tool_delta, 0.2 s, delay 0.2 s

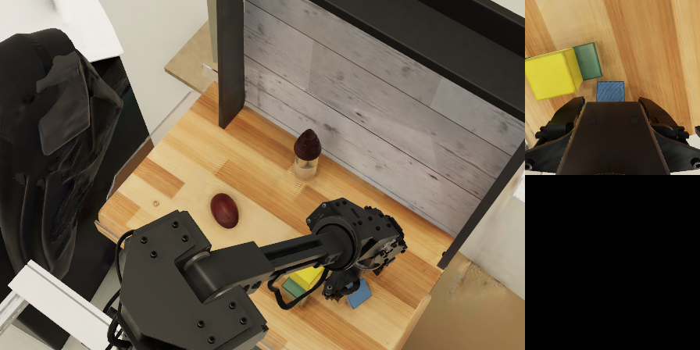R 109 813 249, 1 100 1, 80 -1 60, 51. Camera 853, 0 90 43, 100 0 0

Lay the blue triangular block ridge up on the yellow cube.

R500498514501500500499
